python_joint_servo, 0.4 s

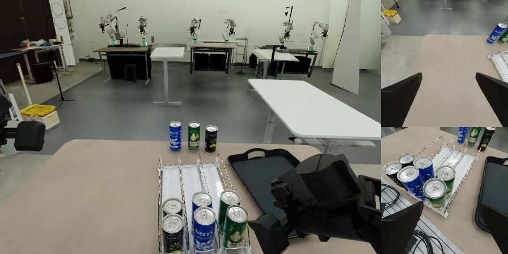R joints 54 66 48 -25 14 12, 233 -163 166, 61 43 -66, 58 -81 1, 86. L joints 0 69 73 -45 0 -1, 348 412 273, 76 1 -65, 1 -100 0, 86. Camera -91 12 552, 88 -1 -47, 0 -100 2
right.servo_j([0.937, 1.159, 0.845, -0.438, 0.245, 0.205])
right.gripper.move(0.086)
left.servo_j([0.004, 1.201, 1.278, -0.778, -0.004, -0.012])
left.gripper.move(0.086)

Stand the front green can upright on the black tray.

right.servo_j([1.013, 1.156, 0.814, -0.414, 0.269, 0.227])
